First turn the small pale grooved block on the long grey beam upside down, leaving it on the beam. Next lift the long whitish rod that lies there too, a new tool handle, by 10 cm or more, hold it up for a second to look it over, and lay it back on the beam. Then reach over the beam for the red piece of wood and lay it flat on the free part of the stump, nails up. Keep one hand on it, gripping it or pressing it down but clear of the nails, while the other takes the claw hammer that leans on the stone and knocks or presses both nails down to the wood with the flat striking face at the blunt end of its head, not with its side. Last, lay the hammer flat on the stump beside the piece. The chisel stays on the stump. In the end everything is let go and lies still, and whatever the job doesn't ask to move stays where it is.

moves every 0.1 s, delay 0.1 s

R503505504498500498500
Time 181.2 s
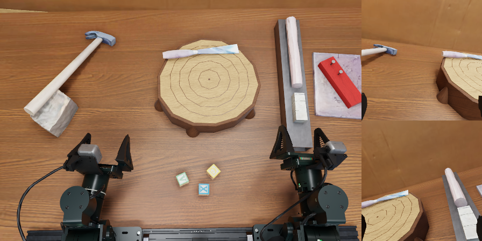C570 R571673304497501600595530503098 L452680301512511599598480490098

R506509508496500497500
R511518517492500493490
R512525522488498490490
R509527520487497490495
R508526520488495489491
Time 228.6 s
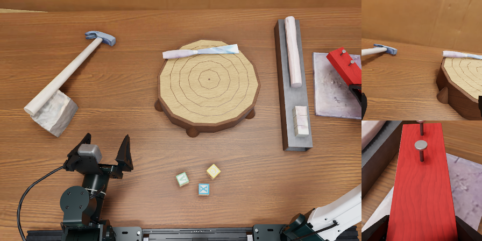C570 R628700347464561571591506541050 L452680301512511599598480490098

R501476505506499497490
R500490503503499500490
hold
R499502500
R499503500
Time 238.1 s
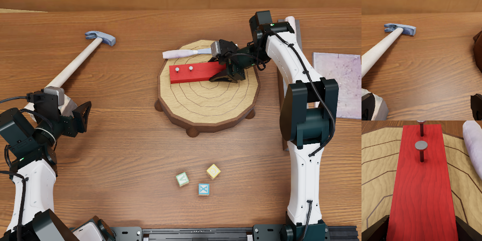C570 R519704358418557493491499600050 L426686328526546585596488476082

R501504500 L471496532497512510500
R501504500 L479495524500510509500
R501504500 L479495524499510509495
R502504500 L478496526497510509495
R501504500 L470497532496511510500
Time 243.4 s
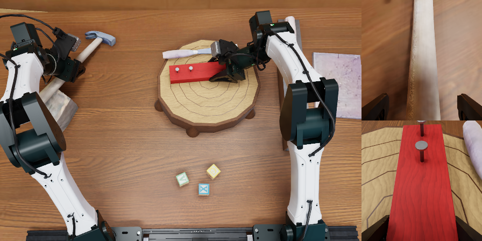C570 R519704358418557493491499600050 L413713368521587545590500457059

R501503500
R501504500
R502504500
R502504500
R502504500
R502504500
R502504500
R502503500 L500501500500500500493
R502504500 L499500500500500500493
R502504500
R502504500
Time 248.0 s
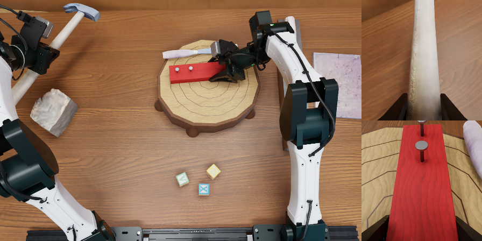C570 R519704358418556493491499600050 L410681362526574562590505456025

R502503500 L533496491514512511490
R502504500 L538494492515513511490
R502504500 L539496493515514511490
R502503500 L538499492514514511490
R502504500 L537502492514514512490
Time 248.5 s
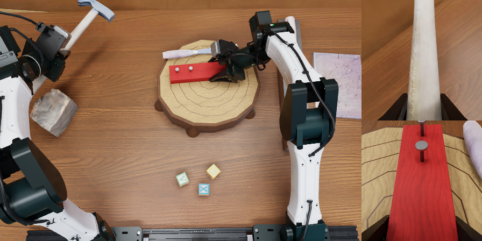C570 R519704358418556493491499600050 L419677361525561575580531449025

R502503500 L537502492515513512490
R502503500 L537501492515513512490
R502504500 L536501491515513512490
R502504500 L535501492515513512490
R502503500 L535502492515513513490
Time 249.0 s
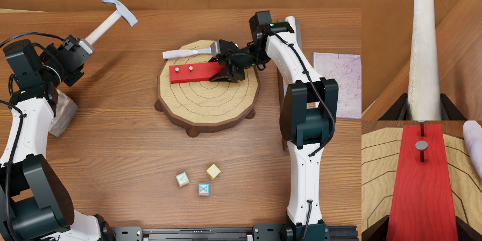C570 R519704358418556493491499600050 L432674360529544585564557448025

R502503500 L535503492515513513490
R502504500 L535503492515512513490
R502503500 L534503493515512513490
R502503500 L533503493515512513490
R502504500 L532503493515511513490
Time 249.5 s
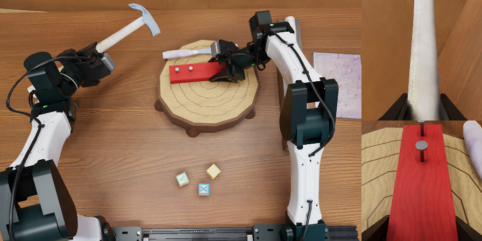C570 R519704358418556493491499600050 L446670359539525588542581459025

R502504500 L532503493515511514490
R502503500 L533505493515511514490
R502503500 L532507493516511514490
R502504500 L530515495515511513490
R502503500 L527526497513510513490
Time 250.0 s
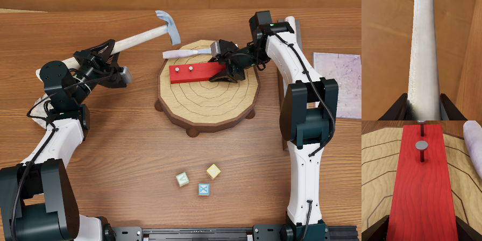C570 R519704358418556493491500600050 L457664357550508586522595478025

R502503500 L518534499504506509490
R502503500 L514541500501504507490
R502503500 L511537501502502506490
R502504500 L510536502502502506490
R502504500 L510537501499502505490
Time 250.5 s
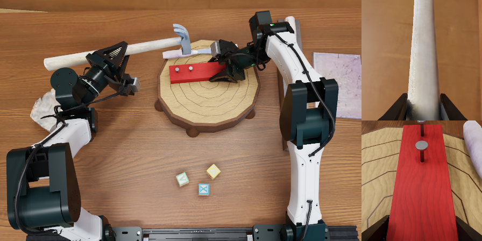C570 R519704358418556493491500600050 L464667357560499580508600496025

R502503500 L508534501499501504490
R502503500 L507532501499500503490
R502503500 L507532501499500503490
R502504500 L507533501498500503490
R502504500 L506532501497500502490
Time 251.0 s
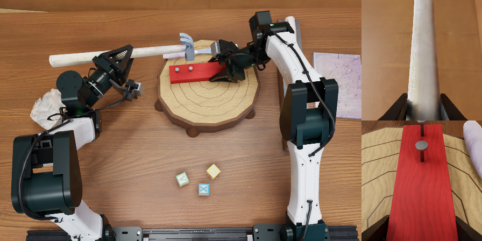C570 R519704358418556493491500600050 L467671357564496577502600503025

R502503500 L504528501495499501490
R502503500 L503525501494498500490
R502504500 L502523501494497499490
R502504500 L501523502494497499490
R502503500 L501523502494496499490
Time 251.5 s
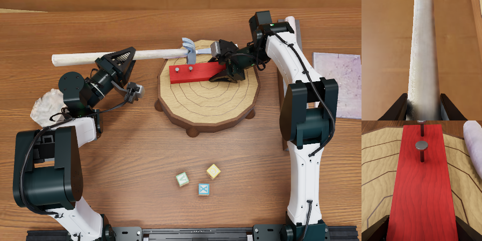C570 R519704358418556493491500600050 L468672356565497576501600504025

R502503500 L500520501495496499490
R502504500 L499512501497497499490
R502503500 L497504502499497500490
R502504500 L497500502
R502503500
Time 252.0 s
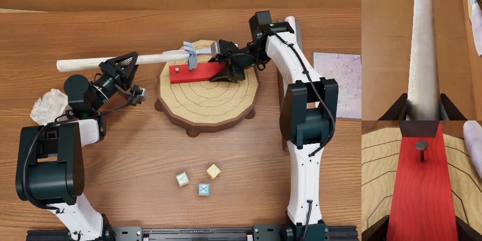C570 R519704358418556493491500600050 L468678356564500577501600499025

R502503500
R502503500
R502503500
R502504500 L500505499
R502503500 L499511498
R502503500 L499520497499501501490
R502504500 L499528497497500502490
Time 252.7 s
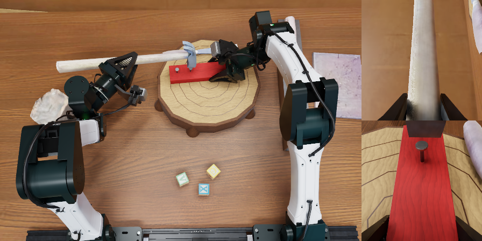C570 R519704358418556493491500600050 L468680356563500578501600500025

R502503500 L498531497497500503490
R502503500 L498530497498500504490
R502503500 L498538496496500505490
R502503500 L499546495494500505490
R502503500 L499548495493500506490
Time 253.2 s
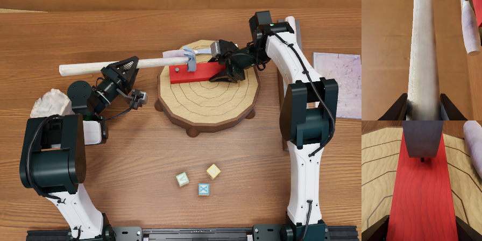C570 R519704358418556493491500600050 L468684356563498577500600502025

R502503500 L499547494493500506490
R502503500 L499538493495500506490
R502503500 L499535493495500506490
R502503500 L499535493494500506490
R502503500 L499535493494500506490
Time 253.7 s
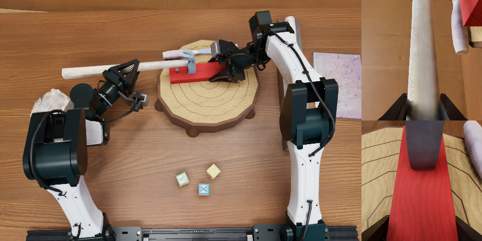C570 R519704358418556493491500600050 L468687356563499578500600501025

R502503500 L499535493494500506490
R502503500 L499535493494500506490
R502503500 L499527494495500506490
R502503500 L499520494495500505490
R502503500 L499500496496500504490
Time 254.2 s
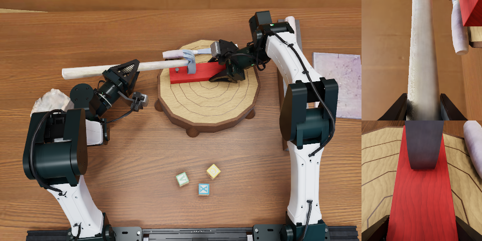C570 R519704358418556493491500600050 L468687356563499578501600501025

R502503500 L499482497498500502490
R502503500 L497466498502501502490
R502503500 L495453498505501501490
R502503500 L487452498508502500490
R502503500 L479452499511502500490
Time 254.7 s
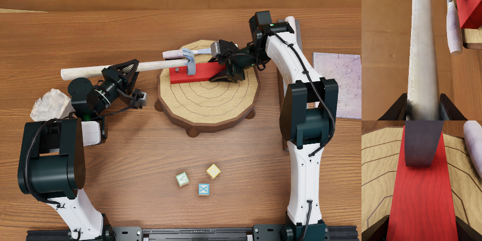C570 R519704358418556493491500600050 L467686356562508578500599490025

R502503501 L473464499510502499490
R502503501 L475473499510502500490
R502503501 L485477499509504500490
R505503502 L489485501507503500490
R506503503 L493489502505502499490
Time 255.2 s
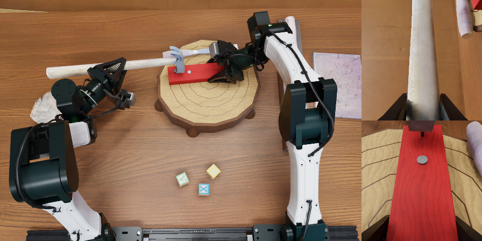C570 R518704357418556492490500599050 L458683355562504579500600495025

R505503503 L499488503505503499490
R504503502 L499486502504502499490
R503502502 L499486502503502499490
R503502502 L499486502503502499490
R502502501 L499486502503502499490
R502502501 L499490502503502500490
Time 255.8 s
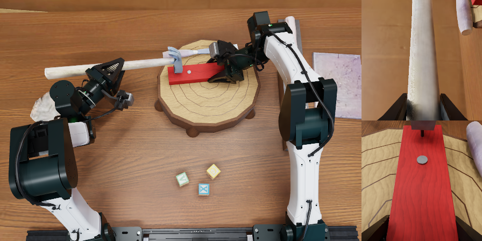C570 R518704357418556492490500599050 L458683355563502578500600497025

R502502501 L499493503
R502502501 L498503502
R502502501 L498512501501500501490
R502502501 L498521501498500502490
R502502501 L498526500498499503490
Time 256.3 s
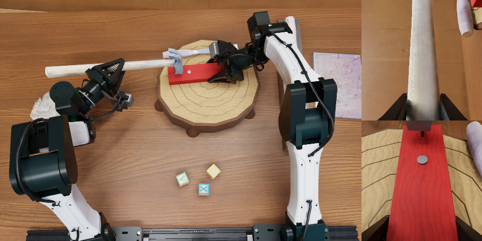C570 R518704357418556492490500599050 L459683355564500577501600499025

R502502501 L499534499498499504490
R502502501 L499541498496499505490
R502502501 L499541497495498505490
R502502501 L499535496497498505490
R502502501 L499529496498498506490
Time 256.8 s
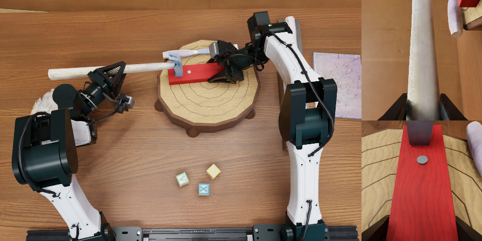C570 R518704357418556492490500599050 L459688355565499576501600500025

R502502501 L499529496496498505490
R502502501 L499529496496498505490
R502502501 L499529496496498505490
R502502501 L499529496496498505490
R502502501 L499529496496498505490
R502502501 L499516497496498505490
R502502501 L499504497497498504490
R502502501 L499484498499498503490
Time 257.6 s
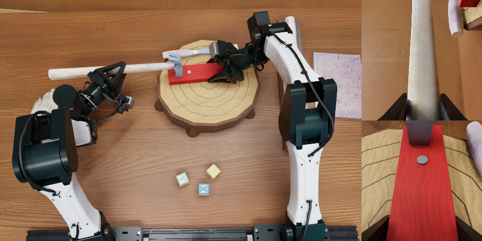C570 R518704357418556492490500599050 L458688355565500576501600499025

R502502501 L499465499502498502490
R502502501 L499454500505499502490
R502502501 L499444501509500501490
R502502501 L499447502510499501490
R502502501 L499454503510499501490
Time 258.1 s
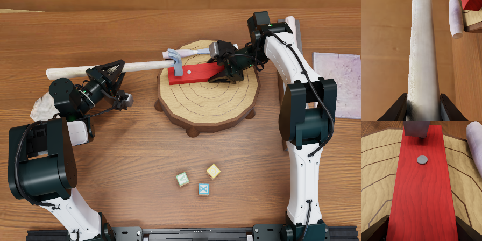C570 R518704357418556492490500599050 L458684355564506577502600491025

R502502501 L499463502509499501490
R502502501 L499467503508499501490
R502502501 L499467503508499501490
R502502501 L499467503509499501490
R502502501 L499469503508500501490
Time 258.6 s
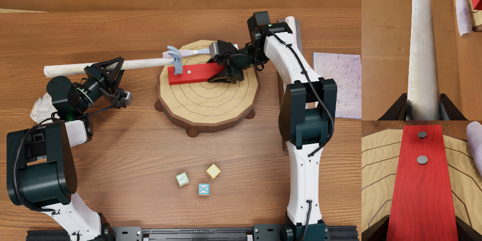C570 R518704357418556492490500599050 L458679355564504577501600494025

R502502501 L499479502505500500490
R501501501 L500491501
R501501501
R501501501
R501502501
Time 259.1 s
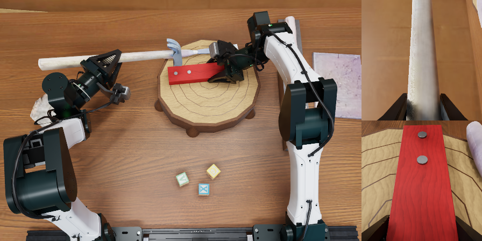C570 R518704357418556492490500599050 L458674355564500577500600499025

R502502501
R502502501
R502501501
R502501501
R501501501
R501501501
R502501501
R502502501
R501502501
R501502501
R502501501
R502501501
R501501501
R501502501501501499539 L501502498497500499490
R502502501501501499539 L503503497495499499490
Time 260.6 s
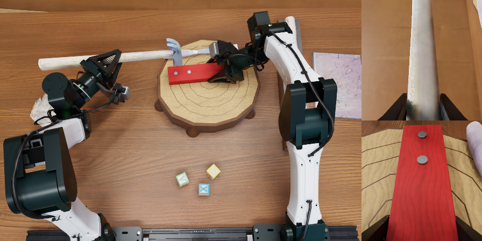C570 R518704357418556492490500599056 L458673355564500577501600499025

R501501498499500499525 L507504493488499498490
R499502495 L510500489484498497490
R499501496 L514493486483498497490
R499501497 L518490484483499497490
R500495498 L519492485482499496490
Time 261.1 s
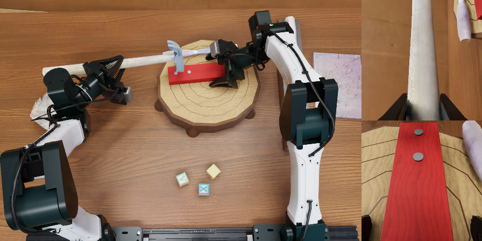C570 R519704358418557493491499600087 L460679352562520576506595470025

R500490499 L517492487482499496490
R503475503 L517488489483499496490
R504461507501501503500 L517485490483499496490
R502463509502501505500 L513483494491500497490
R507455510505503509500 L514484495492501496490
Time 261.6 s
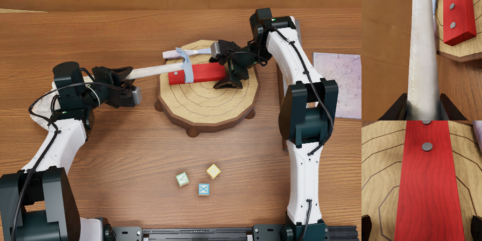C570 R523703357425565489490505599088 L466681346560540569512581442025

R513448507505505511500 L517488492489501495490
R512447505505505511500 L518489491489501495490
R517441504507507512500 L523487493490502495490
R520435501510508512500 L525486494490501495490
R524430497510510512500 L529487494489501495490
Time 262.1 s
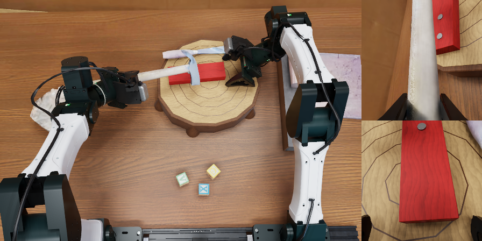C570 R533701357425566491496509600088 L470683344560550562516569429025

R514435499510507512500 L522488495492501495490
R514439499510507511500 L522490495492501495490
R516443496508508511500 L525493495489501494490
R523441494508509511500 L532496494486501494490
R516442497509508511500 L526497496489501494490
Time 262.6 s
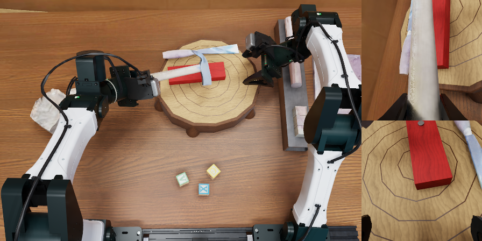C570 R545693355425566501507507599088 L478682342561557555518558420025

R516442496510507511500 L526502496487501494490
R517443493509507511500 L527507494483500494490
R520442493509508511500 L532508494482500494490
R518443495510508510500 L539507492480500493490
R512445496510507510500 L543506492477500492490
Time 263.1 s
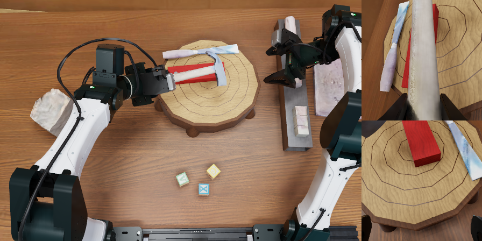C570 R559686353426566510518507598088 L488683341562563546522542412025

R500451497510504510500 L546507491474500492490
R493456499510502510500 L547508490473499491490
R488458500510501510500 L542512490475499492490
R488458500510501510500 L538516490477499492490
R488458500510501510500 L527525491483499493490
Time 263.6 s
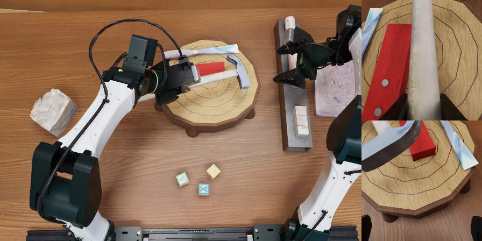C570 R564684352426566513522506597088 L504688339565571527526512404025

R488457501510501510500 L519530491487500494490
R488460502509501510500 L512526490491502495490
R489469502507501510500 L508530484490503496490
R491479503504501509500 L507532482491504496490
R493487503502500507500 L507531482491504496490
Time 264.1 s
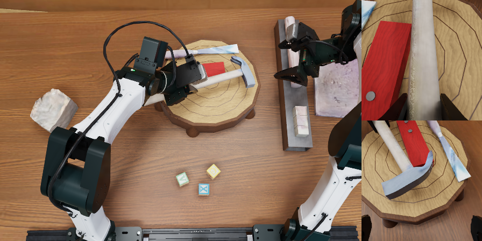C570 R562676351424563517522500597088 L507694342566570526529508405025

R495491503501500505500 L507528482491504497490
R497494503501500503500 L507524482491504497490
R499497503 L507521483492504497490
R500501501 L507520482492504497490
R500502501 L507522482492504497490
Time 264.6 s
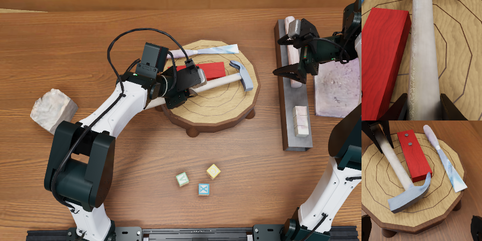C570 R561672352421558519522499597088 L507699342566571526530507405025

R500504500 L507523482492505497490
R500504500 L507521482492505497490
R501504500 L507518481492505497490
R500504500 L507514481493505497490
R500503500 L507512482493505496490
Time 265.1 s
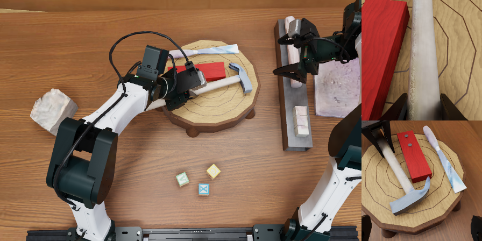C570 R561672352421558519522499597088 L507702342566571525530506405025

R500503500 L507513482493505496490
R501503500 L507512482493505496490
R500503500 L506511484494504497490
R500503500 L505506489496503498490
R501503500 L503503493498502499490
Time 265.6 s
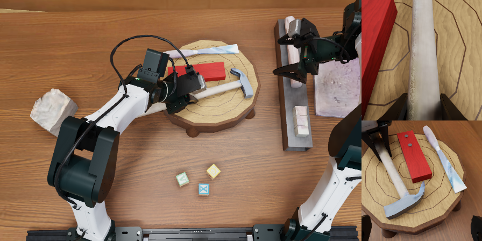C570 R561672352421558519522499597088 L509705338568570521527502404025

R500503500 L501503496
R500503501 L500503498
R501503501 L499503499
R500503500 L499503499
L499503499
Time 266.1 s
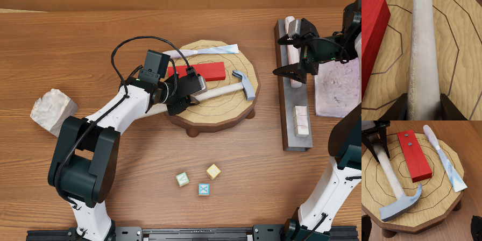C570 R561673352421558519523500597088 L509705337569569519526500403025

L499503499
L499503499
L499502499
L499502499
L499502499
L499502499
L499502499
L499502499
L499502499
L499502499
L499502499
L499502499
L499502499499500501540
L499502499499500501540
L499502499499500501536
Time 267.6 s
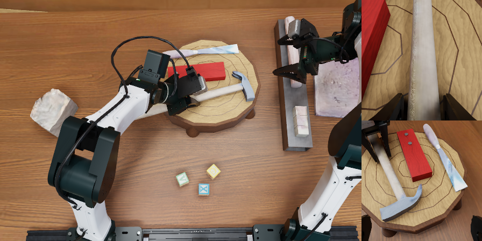C570 R561673352421559519523500597088 L510705337570569519526500403048

L498502502500499501508
L498502503
L498502503
L498502503
L498502503
L496492503
L494481504
L490465504
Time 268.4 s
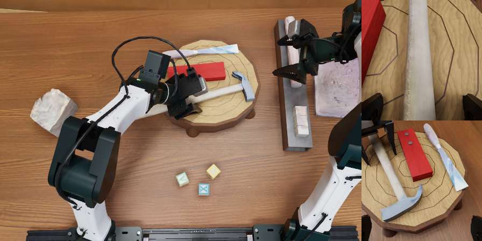C570 R561673352421559518523500597088 L510705336569570516525497403070

L487450504503497500500
L478439498507493498500
L470429495511489496500
L461431482509484496500
L457443471504481497500
